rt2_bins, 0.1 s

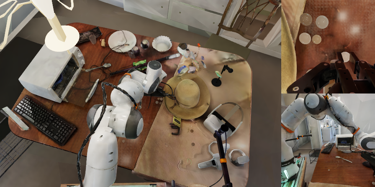R 655 -238 18, 0 0 -100, 11 99 0, 19. Camera 39 -172 1251, 45 1 -89, -1 -100 -1

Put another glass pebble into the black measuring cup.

0 130 134 146 125 127 140 254
